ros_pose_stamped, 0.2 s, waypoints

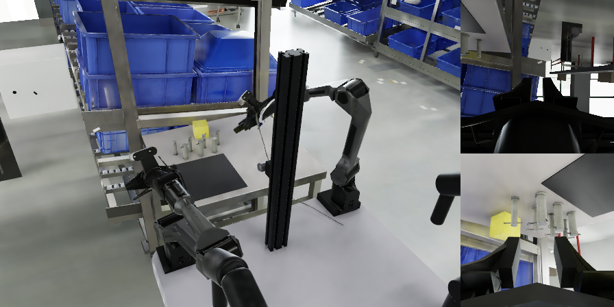R 347 -63 133, 49 53 -69, -72 69 2, 36. L 184 335 137, 89 15 -43, -18 98 -4, 15. Camera -811 448 870, 77 -31 -56, -38 -93 0
right_pose: {position: {x: 0.3469, y: -0.0628, z: 0.1332}, orientation: {x: -0.355, y: 0.847, z: 0.165, w: 0.359}}
right_gripper: {position: 0.0359}
left_pose: {position: {x: 0.1839, y: 0.3345, z: 0.1370}, orientation: {x: -0.086, y: 0.840, z: 0.033, w: 0.535}}
left_gripper: {position: 0.0151}

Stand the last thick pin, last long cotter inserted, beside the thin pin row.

right_pose: {position: {x: 0.3199, y: -0.1213, z: 0.1608}, orientation: {x: -0.277, y: 0.881, z: 0.121, w: 0.365}}
right_gripper: {position: 0.0363}
left_pose: {position: {x: 0.1859, y: 0.3368, z: 0.1363}, orientation: {x: -0.085, y: 0.841, z: 0.039, w: 0.533}}
left_gripper: {position: 0.0162}
